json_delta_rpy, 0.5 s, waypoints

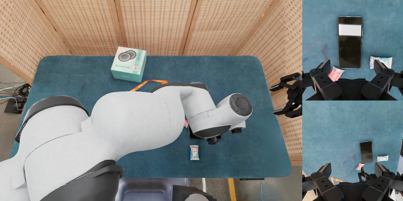R 436 -449 305, 2 30 -95, -100 7 0, 85. L 351 -263 109, 0 -3 -100, -99 -10 0, 85. Camera 166 -19 859, 37 3 -93, 10 -99 1

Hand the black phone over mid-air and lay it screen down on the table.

{"right": {"position": {"x": -0.5, "y": -3.1, "z": 0.0}, "rotation": {"roll": 0.1, "pitch": -0.2, "yaw": 0.6}}, "left": {"position": {"x": 8.7, "y": -2.5, "z": -12.4}, "rotation": {"roll": 2.1, "pitch": -0.1, "yaw": 0.5}}}
